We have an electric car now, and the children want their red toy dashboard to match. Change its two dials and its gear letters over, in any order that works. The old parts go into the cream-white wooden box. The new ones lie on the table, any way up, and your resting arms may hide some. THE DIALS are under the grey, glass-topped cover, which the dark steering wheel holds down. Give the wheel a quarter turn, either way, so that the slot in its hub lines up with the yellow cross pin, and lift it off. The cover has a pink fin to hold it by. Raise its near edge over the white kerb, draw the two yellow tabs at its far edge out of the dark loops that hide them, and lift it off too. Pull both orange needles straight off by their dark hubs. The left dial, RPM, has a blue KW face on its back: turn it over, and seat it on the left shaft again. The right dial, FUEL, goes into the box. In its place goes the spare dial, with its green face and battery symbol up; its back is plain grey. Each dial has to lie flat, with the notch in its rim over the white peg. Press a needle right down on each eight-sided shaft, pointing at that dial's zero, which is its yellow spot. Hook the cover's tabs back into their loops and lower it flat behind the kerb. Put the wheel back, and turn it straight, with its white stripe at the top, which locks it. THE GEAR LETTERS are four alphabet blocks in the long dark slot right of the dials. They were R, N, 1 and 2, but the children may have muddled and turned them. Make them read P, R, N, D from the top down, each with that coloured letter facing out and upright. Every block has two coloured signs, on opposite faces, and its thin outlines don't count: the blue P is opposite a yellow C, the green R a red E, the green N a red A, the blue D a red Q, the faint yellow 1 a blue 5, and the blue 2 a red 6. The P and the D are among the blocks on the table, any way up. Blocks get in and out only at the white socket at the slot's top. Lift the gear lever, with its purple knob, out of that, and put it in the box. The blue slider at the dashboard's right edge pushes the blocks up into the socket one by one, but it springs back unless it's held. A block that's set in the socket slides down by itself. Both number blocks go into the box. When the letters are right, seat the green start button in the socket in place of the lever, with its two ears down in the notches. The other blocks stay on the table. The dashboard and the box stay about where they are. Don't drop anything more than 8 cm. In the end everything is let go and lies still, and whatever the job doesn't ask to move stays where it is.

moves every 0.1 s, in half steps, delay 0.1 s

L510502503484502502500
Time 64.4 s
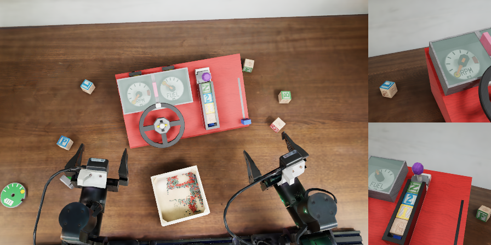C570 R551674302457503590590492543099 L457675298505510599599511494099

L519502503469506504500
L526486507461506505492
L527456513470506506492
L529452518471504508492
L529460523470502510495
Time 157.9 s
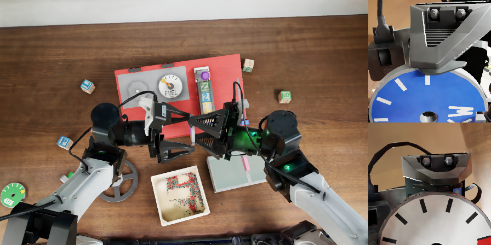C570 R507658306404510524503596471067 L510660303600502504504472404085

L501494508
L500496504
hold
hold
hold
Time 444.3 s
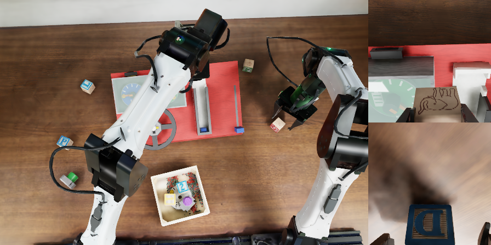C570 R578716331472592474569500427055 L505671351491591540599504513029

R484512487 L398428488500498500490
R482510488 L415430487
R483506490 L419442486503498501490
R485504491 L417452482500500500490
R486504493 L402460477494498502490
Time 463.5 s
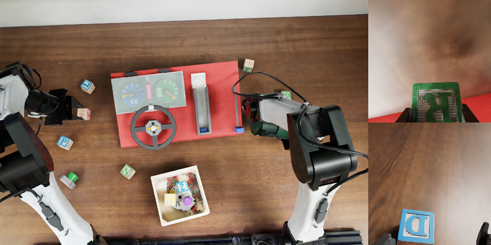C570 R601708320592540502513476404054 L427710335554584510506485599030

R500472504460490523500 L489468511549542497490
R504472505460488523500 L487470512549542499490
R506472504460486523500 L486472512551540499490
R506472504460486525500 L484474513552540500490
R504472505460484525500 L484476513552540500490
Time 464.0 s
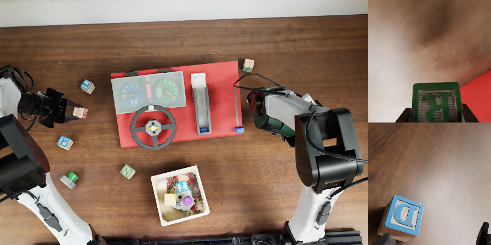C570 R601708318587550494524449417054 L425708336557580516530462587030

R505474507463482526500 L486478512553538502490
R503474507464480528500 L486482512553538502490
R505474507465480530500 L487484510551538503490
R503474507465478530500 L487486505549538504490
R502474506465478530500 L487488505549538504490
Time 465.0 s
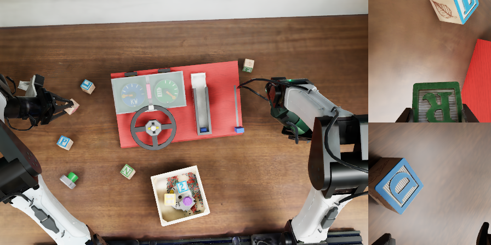C570 R602709314571568480560428466054 L419705339561573532566432532030

R500474511475468534500 L488496503550534506490
R500474511476468536500 L489498500550534506490
R499472513478466535500 L486496502551532509490
R498472516479466534500 L486492503552532511490
R497472514482464535500 L487494501552530511490
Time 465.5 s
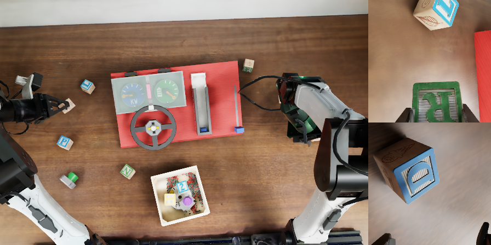C570 R602710313560576476578437495054 L416705339562568538575433498030

R498472516484462535500 L487496501552530511490
R498472516485462536500 L488498496551530509490
R497472519486460536500 L489502494549530510490
R498472520489460537500 L490502496550528512490
R498470520491458536500 L488500496551528514490
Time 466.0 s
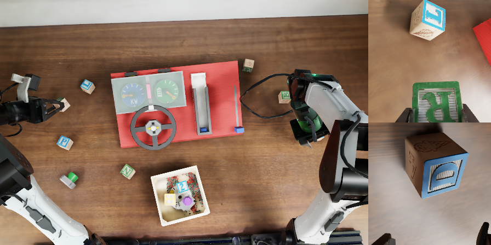C570 R602710312549583474587456523054 L412704340562564546578448466030

R496470523493456535500 L491500493551526514490
R496470523495454536500 L490504491551526514490
R497468525497454536500 L492506490548526513490
R497468525497454536500 L492508490548526513490
R497468529501454534500 L490512491549524515490
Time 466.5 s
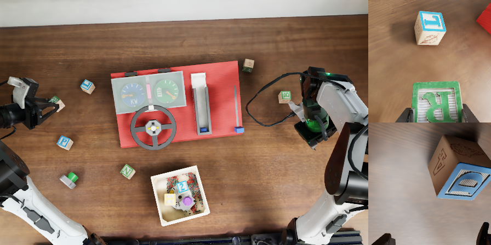C570 R603710311537589474584479550054 L408705340562558553576473441030

R497468529503452533500 L488510492552522516490
R496468528506458530500 L495520489541516509490
R496466528508464525500 L502528488527512502490
R496466528511472521500 L508530488516508496490
R498464527513478516500 L509528490512504493490
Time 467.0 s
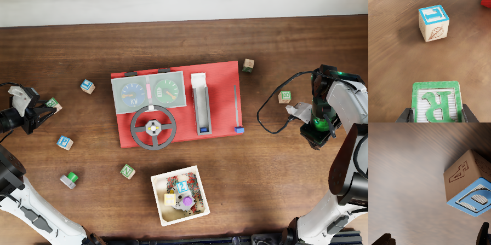C570 R603709311527593475571498571054 L405709340562554558570497428030

R498464527514482514500 L507522491512502493490
R499464529515488511500 L508514488509500490490
R501464530515480516500 L508508488506500489490
R502464532515468522500 L506504489504498490490
R503464533515458526500 L506502489504498490490
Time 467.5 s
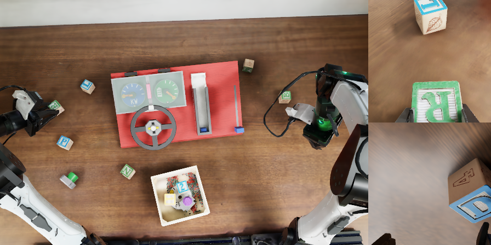C570 R603709312523594476561505579054 L405712340562553558568501427030

R501462534516452528500 L506502489504498490490
R502462536518450527500 L506502489504498488490
R500462537519448527500 L503500492504498490490
R498462533519462520500 L503498497504498494490
R497460529518476512500 L504500498
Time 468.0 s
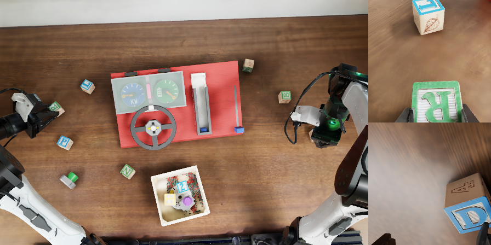C570 R605709313513597481537513592054 L406713339563549559569499427030

R498460527518488508500
R501460528519496503500
R502462527519500503500
R502462527518500501500
R502468521514502503500
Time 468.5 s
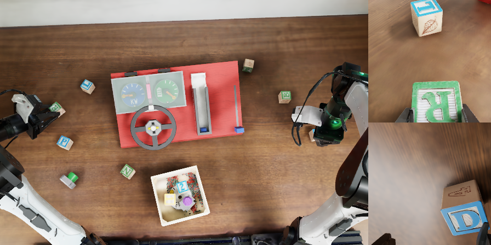C570 R604708315510598485529512595054 L406713338564548560569499427030

R498482512509500501500
R499496503
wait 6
R498502496
R498502496
hold
R500502500500486506500
R503502503503470512500
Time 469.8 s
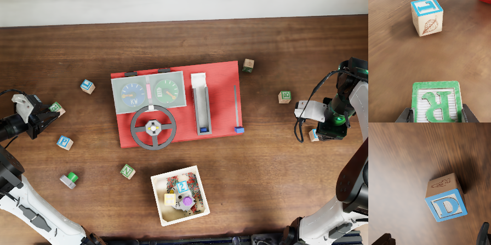C570 R605704317510599490528507596054 L406713339564548560569499428030

R505502507504458516500
R504502509507450517500
R499508509506456515500
R497512508505466513500
R494518502502474510500
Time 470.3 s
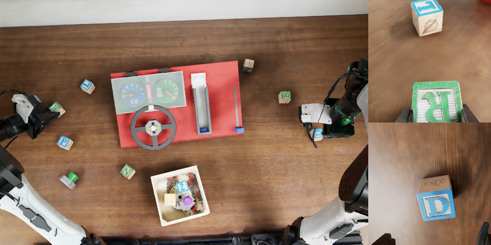C570 R607705319504600496506504600054 L406713339564548560569499428030

R495524498501478508500
R495526493499482509500
R496520491497488508500
R497516493496494506500
R495514493495496504500
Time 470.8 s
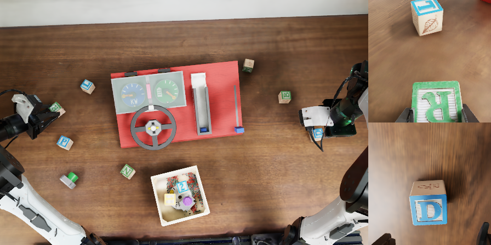C570 R607706320501600500494501600054 L406713338564548560569499428030

R495514493495498504500
R495514493495500504500
R495514493
R497514493
R498514494
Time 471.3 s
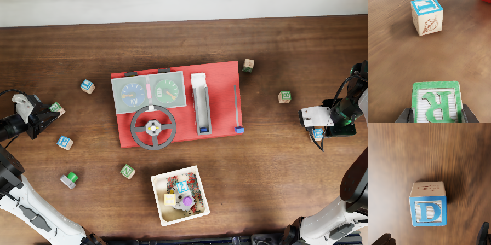C570 R607706320500600500493500600054 L406713338564548560569499428030

R498512494
R498510496
R498506496
R501504497
hold
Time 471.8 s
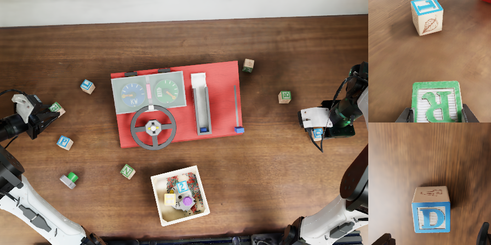C570 R606708320499600498493502600054 L406713338564548560569499428030

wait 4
R501510497500496500500 L500500500
R505518496500494500500 L500504500
R506524498500494500500 L499506498
R504524500 L499510498501500497490
R501522502 L499512498
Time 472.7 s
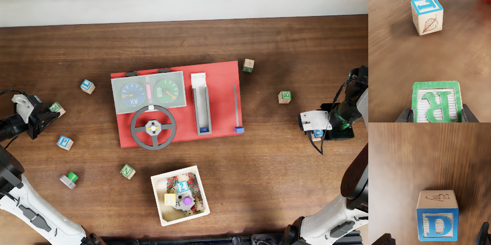C570 R607711318499600497492503600054 L406713338564548560569499428030

R501520502 L499516498
R502514504 L499516498
R502512504 L501516497
R502514504 L501516497
R502514504 L500516496
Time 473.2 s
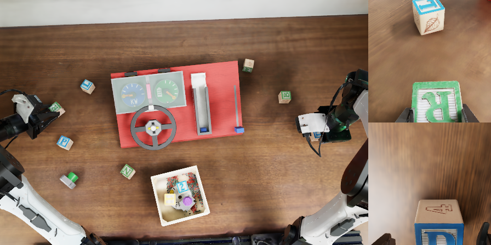C570 R607715318499600497491503600054 L406713339563548561569500428030

R501516502 L500516496
R502514504 L500516496
R502508504 L501516497
R502504504 L501514497
R502500504 L501514497
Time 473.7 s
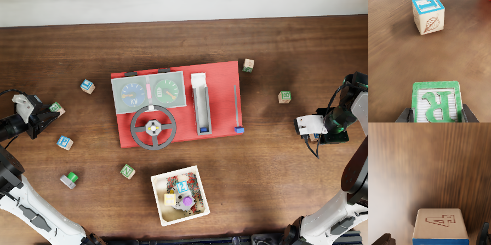C570 R607718318499600496491503600054 L406714339563548560569500427030

R502500504 L501510497
R502500506
R502498506
hold
hold
